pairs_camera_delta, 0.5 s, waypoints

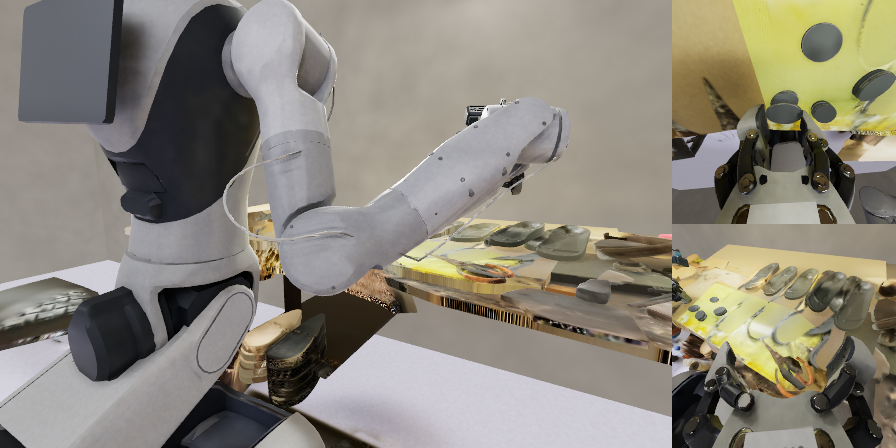R 293 -86 714, 17 13 98, 98 7 -18, 126. L -74 -4 1086, 10 98 17, 85 0 -53, 43. Camera 235, -1 -98 -17

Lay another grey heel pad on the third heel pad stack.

L: position x=-1 y=+11 z=-5 rotation rx=-1.6 ry=-21.4 rz=-2.0 grip=-12
